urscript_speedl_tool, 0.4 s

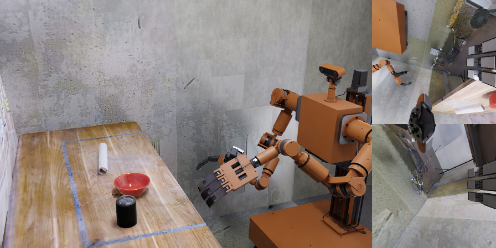R 180 1216 2274, -47 82 -34, 50 -7 -86, 114, tips -129 -30 147, -226 -162 112, -204 -195 108, -176 -221 96. L 171 836 1623, 8 51 86, -24 84 -48, 121, tips -132 38 143, -217 178 106, -191 208 105, -162 233 93. Base. Camera 899, 0 34 94, 100 0 0

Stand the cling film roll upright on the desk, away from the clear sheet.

speedl(in_tool([0.000, 0.000, 0.000, 0.00, 0.00, 0.00]), a=5) # right
rq_move(0) # right
set_thumb([0.000, 0.000, 0.000]) # right
set_index([0.000, 0.000, 0.000]) # right
set_middle([0.000, 0.000, 0.000]) # right
set_ring([0.000, 0.000, 0.000]) # right
speedl(in_tool([-0.040, -0.065, -0.139, -1.19, 0.39, 0.21]), a=5) # left
rq_move(0) # left
set_thumb([0.000, 0.000, 0.000]) # left
set_index([-0.002, 0.002, -0.002]) # left
set_middle([0.000, 0.000, 0.000]) # left
set_ring([0.000, 0.000, 0.000]) # left
set_base([0.000, 0.000, 0.000])
